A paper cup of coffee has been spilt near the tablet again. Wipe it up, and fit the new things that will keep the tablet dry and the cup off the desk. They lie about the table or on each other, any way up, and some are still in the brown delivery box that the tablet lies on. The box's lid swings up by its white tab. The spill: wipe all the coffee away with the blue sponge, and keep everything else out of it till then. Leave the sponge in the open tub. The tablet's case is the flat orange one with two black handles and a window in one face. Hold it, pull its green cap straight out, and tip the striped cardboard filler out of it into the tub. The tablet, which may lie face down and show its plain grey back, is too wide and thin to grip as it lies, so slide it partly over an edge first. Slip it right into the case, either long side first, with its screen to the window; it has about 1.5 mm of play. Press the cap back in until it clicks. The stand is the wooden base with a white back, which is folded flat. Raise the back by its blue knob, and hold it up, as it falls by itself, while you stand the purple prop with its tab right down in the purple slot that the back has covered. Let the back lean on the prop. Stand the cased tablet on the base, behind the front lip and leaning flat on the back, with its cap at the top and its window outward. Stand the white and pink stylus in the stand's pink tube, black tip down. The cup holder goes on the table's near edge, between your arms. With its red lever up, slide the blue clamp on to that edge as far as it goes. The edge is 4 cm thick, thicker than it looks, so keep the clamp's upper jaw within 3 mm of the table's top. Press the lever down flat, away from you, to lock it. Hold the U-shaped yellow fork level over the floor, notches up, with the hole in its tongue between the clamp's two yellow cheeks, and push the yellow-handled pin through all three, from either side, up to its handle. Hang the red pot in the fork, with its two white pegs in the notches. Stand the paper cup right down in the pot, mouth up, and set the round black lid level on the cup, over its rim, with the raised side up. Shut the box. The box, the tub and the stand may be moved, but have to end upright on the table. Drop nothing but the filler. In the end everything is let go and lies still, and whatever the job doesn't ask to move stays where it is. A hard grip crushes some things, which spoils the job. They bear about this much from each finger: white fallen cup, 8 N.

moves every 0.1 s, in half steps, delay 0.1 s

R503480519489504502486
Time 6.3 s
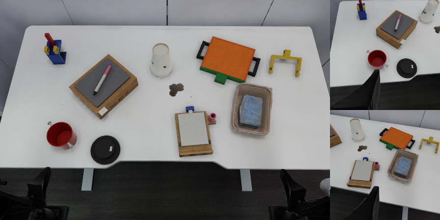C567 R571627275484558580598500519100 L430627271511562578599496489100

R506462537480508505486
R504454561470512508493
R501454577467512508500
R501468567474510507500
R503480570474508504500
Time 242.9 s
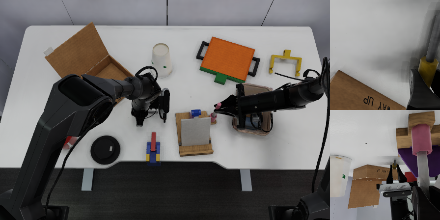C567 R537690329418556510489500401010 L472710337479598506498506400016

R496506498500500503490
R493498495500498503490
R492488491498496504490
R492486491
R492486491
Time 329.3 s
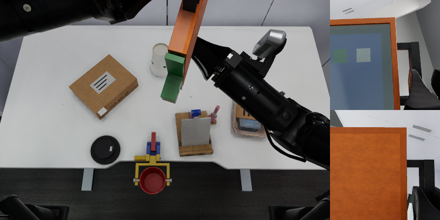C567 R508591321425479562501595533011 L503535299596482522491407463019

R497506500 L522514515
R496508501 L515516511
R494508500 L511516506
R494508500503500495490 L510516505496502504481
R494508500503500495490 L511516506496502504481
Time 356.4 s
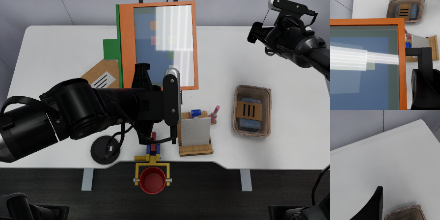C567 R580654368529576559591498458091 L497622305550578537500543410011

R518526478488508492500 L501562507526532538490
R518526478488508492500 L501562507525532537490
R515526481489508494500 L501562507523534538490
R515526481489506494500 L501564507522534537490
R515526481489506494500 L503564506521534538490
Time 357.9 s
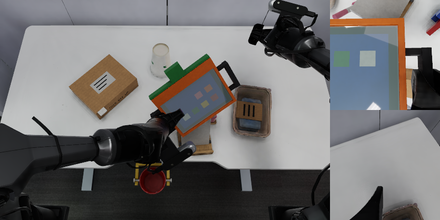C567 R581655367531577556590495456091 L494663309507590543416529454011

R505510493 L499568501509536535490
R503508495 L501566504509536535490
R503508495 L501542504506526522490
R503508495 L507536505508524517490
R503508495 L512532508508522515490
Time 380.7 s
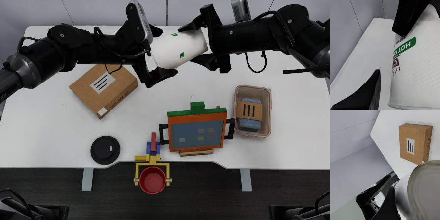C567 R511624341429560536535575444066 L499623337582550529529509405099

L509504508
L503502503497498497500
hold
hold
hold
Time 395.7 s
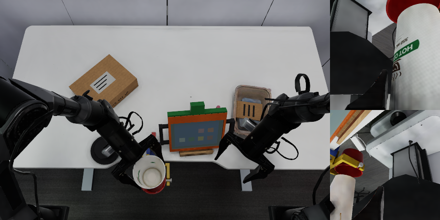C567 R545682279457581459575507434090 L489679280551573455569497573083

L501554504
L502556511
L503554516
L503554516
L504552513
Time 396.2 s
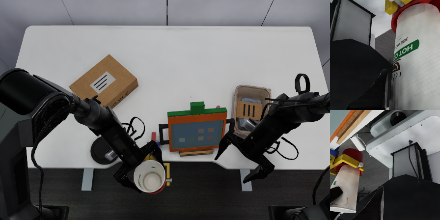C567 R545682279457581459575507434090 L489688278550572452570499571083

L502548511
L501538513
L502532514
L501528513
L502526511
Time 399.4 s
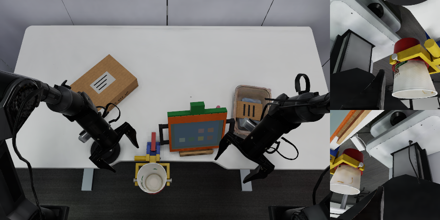C567 R545682279457581459575507434090 L467691295540586468565499576088

L426514537521490524500
L430514536520490522500
L436512533517490519500
L447510528515490516500
L456510523512492513500
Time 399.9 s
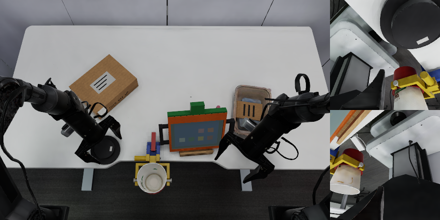C567 R545682279457581459575507434090 L454693302528594481559498580088

L464508519511494512500
L468506515509496510500
L472504511508496509500
L477504510508496506500
L480504510508496506500
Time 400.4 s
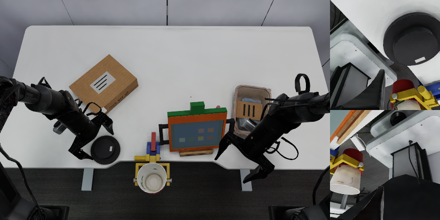C567 R545682279457581459575507434090 L448694305523596487557498582088

L481504509507498505500
L491504505
L499504501501502501500
hold
hold
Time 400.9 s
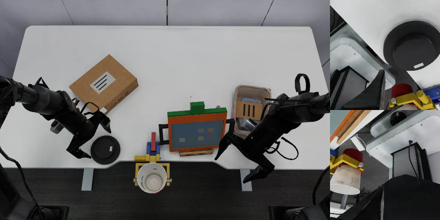C567 R545682279457581459575507434090 L447695306522597489556497583088

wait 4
L504522496
L508538491
L509534492
L509532492
L509530492
L509530492
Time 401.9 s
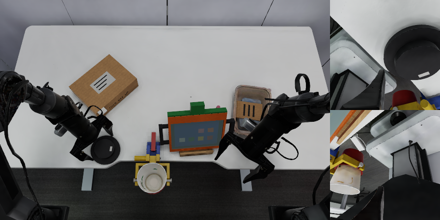C567 R545682279457581459575507434090 L447701305521597489556497583088

L506520495
L507516496
L506516497
L507518499
L507518502501500501500
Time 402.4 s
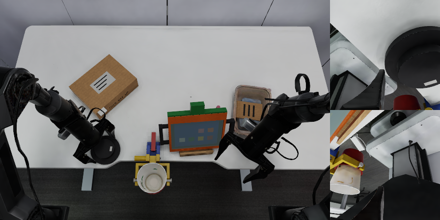C567 R545682279457581459575507434090 L448705304521597489556498583088

L507516505
L505508506
L504500504
L504496504501498499495
L504496504501498499495
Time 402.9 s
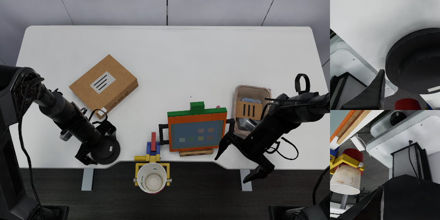C567 R545682279457581459575507434090 L449708304520597488557498582087

L504498504501500499490
L504498504501500499490
L504496504501500499490
L504496504501498499490
L504496504501498499490
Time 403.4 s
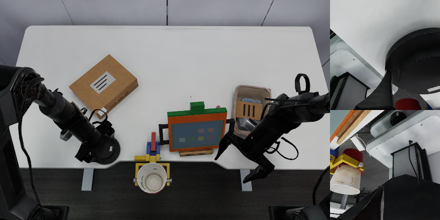C567 R545682279457581459575507434090 L449708304520597488557498582071

L504498504501498499490
L504498504501498499490
L504496504501500499495
L503496503501500499495
L503498503501500499495
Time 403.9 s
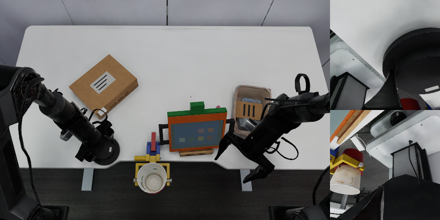C567 R545682279457581459575507434090 L449708304520597489556498583065

L503498503501500499505
L503496503
L503498503
L503498503
L501496504
L501496504
L503498503
L503498503
L501498504
L501498504
L501498504
L503498503
L504468499
L506438492499500499500
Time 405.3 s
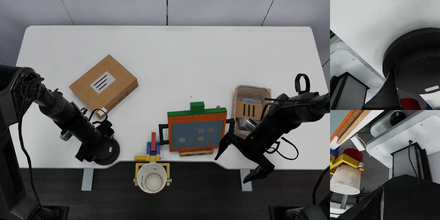C567 R545682279457581459575507434090 L449707304521597489557497582065

L519410483502504496500
L529400466503508495500
L549400453510514491500
L564402448516516485500
L576410440518524481500
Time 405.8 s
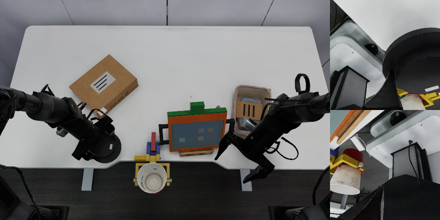C567 R545682279457581459575507434090 L454689301523597494561490578065

L583418437515528478500
L583438439510530481500
L580456442505530482500
L572468449502526485500
L571486450495524488500
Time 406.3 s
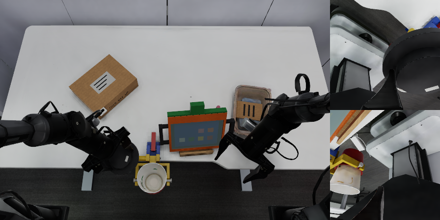C567 R545682279457581459575507434090 L470676289534594497574475563065

L566500454489522494500
L562508461489520497500
L553508469489516497500
L535504479492510497500
L529506482493506498500
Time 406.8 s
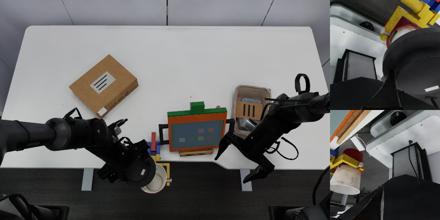C567 R545682279457581459575507434090 L481677281536593487581476553065

L526508484493506498500
L525508483493506498500
L523506487494506500500
L522506486494506500500
L521506487494504500500
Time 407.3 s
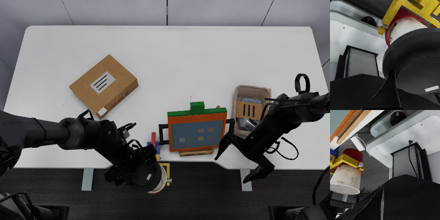C567 R545682279457581459575507434090 L485679279535592483584478550065

L516504488494504500500
L509500495497500500500
L501496499
L501496499
L501496499
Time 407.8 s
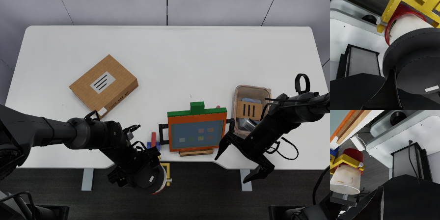C567 R545682279457581459575507434090 L486680278533592481585479549065

L501496499
L501496499
L501496499
L501496499
L501496499
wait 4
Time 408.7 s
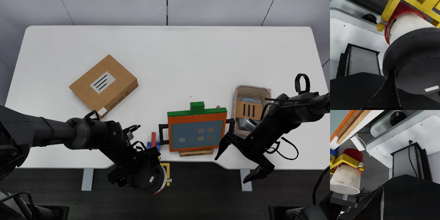C567 R545682279457581459575507434090 L486680278534592480585479549065

hold
L499512501
L494526503500496503500
L492534500
L489538499
L503526503503500500500
L517516507504502499500
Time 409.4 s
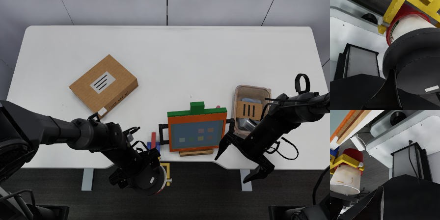C567 R545682279457581459575507434090 L486683277534592480584480551065

L519510507
L521506505
L518506502503504503500
L517506501
L513510499501504510500
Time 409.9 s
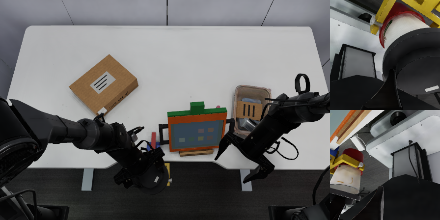C567 R545682279457581459575507435090 L490684278535592481583479551065

L507512496499506514500
L503512495499506520500
L502514493499506523500
L502514496500504524500
L503514497500504524500
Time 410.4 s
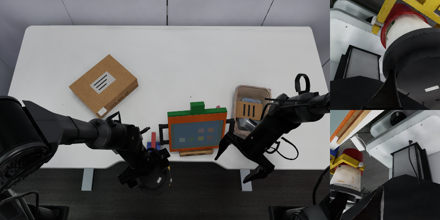C567 R545682279457581459575507435090 L491685278525595480586488550065

L501514499500504521500
L500514497500504518500
L496510501502502509500
L490506504504500502500
L488502505504500496500
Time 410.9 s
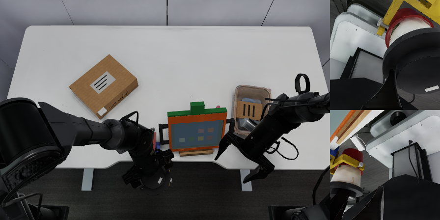C567 R545682279457581459575507435090 L491687278514597480586498551065

L490504504503502497500
L497504503
L500504503
L500504503
L500504503
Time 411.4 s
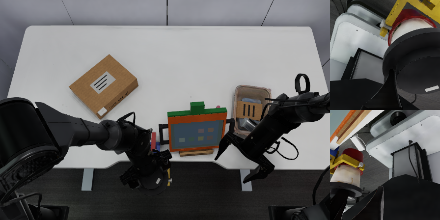C567 R545682279457581459575507435090 L490687277515597480586497550065

L500504503
L499504501
hold
hold
hold
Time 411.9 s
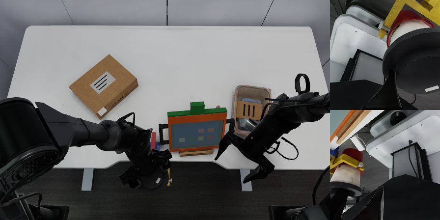C567 R545682279457581459575507435090 L490687278515597481587496550065

L500502500499500501521
L499502499499500501521
L500500500499500501512
hold
hold
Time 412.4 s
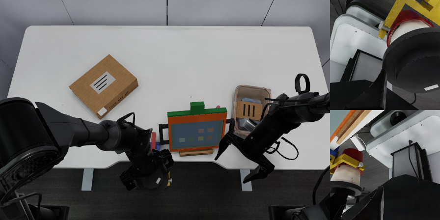C567 R545682279457581459575507435090 L490687278515597481587496550085

hold
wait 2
L498470510
L495440521501500499500
L493424525
L492424524
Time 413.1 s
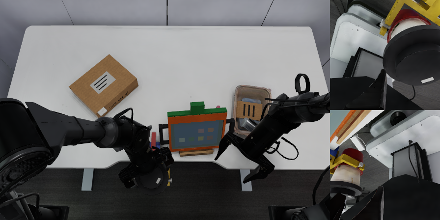C567 R545682279457581459575507435090 L490682279515597480587497550085

L492456509
L493484498500500503500
L497496497
hold
hold
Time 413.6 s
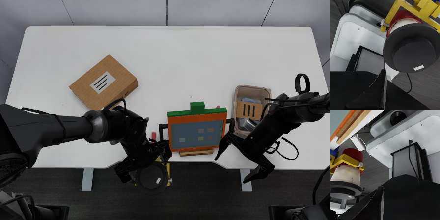C567 R545682279457581459575507435090 L489675281515597480586497551085

hold
hold
hold
hold
hold
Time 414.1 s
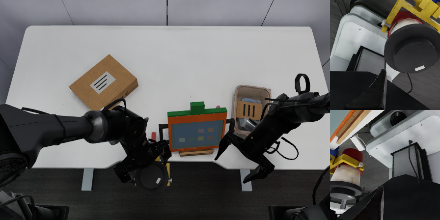C567 R545682279457581459575507435090 L488676281514597480586498551085

hold
hold
hold
hold
hold
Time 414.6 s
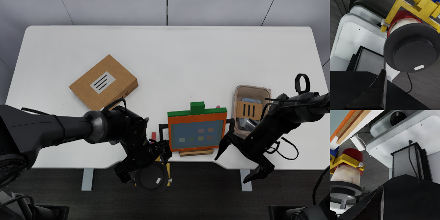C567 R545682279457581459575507435090 L489675281514597480586497550085

hold
hold
hold
hold
hold
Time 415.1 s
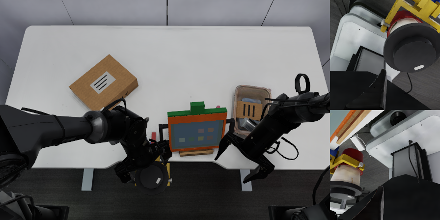C567 R545682279457581459575507435090 L489675281514597480586497550085

done
